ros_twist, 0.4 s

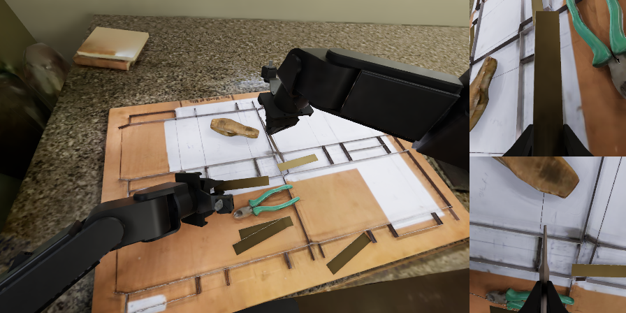R 569 -29 138, 1 14 -99, 25 -96 -13, 4. L 456 98 75, 46 -68 -58, -82 -8 -57, 23. Camera 284 110 506, 50 -11 -86, -9 -99 8

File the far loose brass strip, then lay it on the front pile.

right_twist: {linear: {x: 0.001, y: 0.000, z: -0.003}, angular: {x: 0.00, y: 0.00, z: 0.00}}
right_gripper: {position: 0.000}
left_twist: {linear: {x: -0.052, y: 0.000, z: -0.009}, angular: {x: 0.01, y: 0.65, z: 0.21}}
left_gripper: {position: 0.009}
